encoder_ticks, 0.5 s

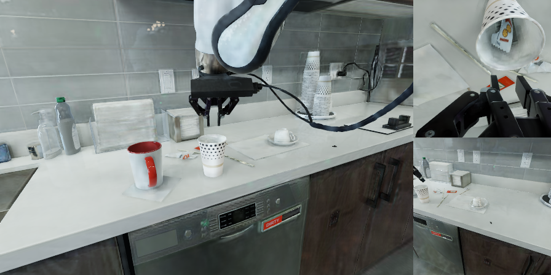R joints 10 1 7 -129 -31 149 62, 594 144 162, 41 -15 -90, 37 93 1, 27. Camera 41 398 310, 88 -36 -31, -39 -92 -4
2158,2058,2127,581,1693,3740,2748,27

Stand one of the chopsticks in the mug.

2088,2232,2120,854,2010,3484,2184,27
